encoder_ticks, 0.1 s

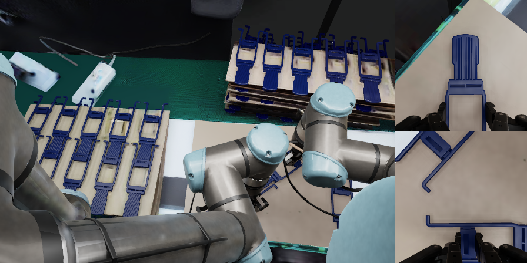R joints 82 -81 136 -145 -90 -47, 408 -196 22, 0 0 -100, -64 77 -1, 22. L joints 25 -77 129 -136 -92 -15, 284 -46 19, -7 8 -99, 76 65 0, 57. Camera 82 0 779, 46 11 -88, 12 -99 -6
2986,1131,3591,396,1022,1509,22,2327,1176,3511,503,1001,1873,57

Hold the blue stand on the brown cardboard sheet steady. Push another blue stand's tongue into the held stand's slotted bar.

2991,1126,3596,397,1022,1514,0,2327,1176,3511,503,1001,1873,17
